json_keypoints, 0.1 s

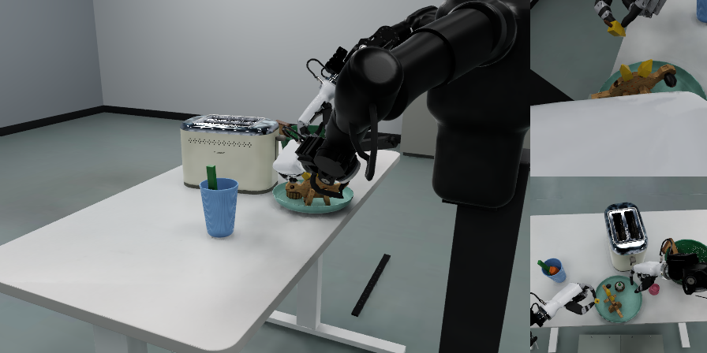R 365 -41 87, -44 65 -62, 90 30 -32, 30, tips -45 121 184, -47 172 203, -49 123 148, -68 130 137, -88 137 128. L 319 98 86, -12 -94 -30, 97 -18 18, 12, tips 37 117 189, 39 167 199, 43 125 148, 65 130 141, 85 134 133. Camera -102 1095 403, 46 -83 -31, -88 -48 0
{"right": {"points": [418.2, -119.1, 160.7, 342.9, -48.3, 94.7, 388.1, -33.1, 78.6], "thumb": [-44.9, 121.4, 184.0], "index": [-46.9, 172.5, 202.8], "middle": [-49.1, 123.2, 148.2], "ring": [-68.2, 129.7, 137.5], "little": [-87.5, 136.7, 127.9]}, "left": {"points": [334.1, 211.6, 122.1, 334.6, 95.2, 88.7, 303.6, 101.2, 83.0], "thumb": [36.6, 116.8, 188.7], "index": [39.1, 167.0, 199.3], "middle": [43.4, 125.2, 147.9], "ring": [64.7, 130.3, 140.7], "little": [85.5, 134.3, 133.1]}}

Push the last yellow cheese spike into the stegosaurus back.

{"right": {"points": [417.9, -118.7, 160.2, 340.0, -48.8, 95.3, 390.3, -31.8, 77.4], "thumb": [-44.9, 122.2, 183.7], "index": [-46.9, 172.2, 202.8]}, "left": {"points": [330.7, 191.4, 114.8, 328.7, 71.2, 108.0, 308.9, 73.3, 106.4], "thumb": [36.6, 116.3, 188.8], "index": [39.1, 167.1, 199.3]}}
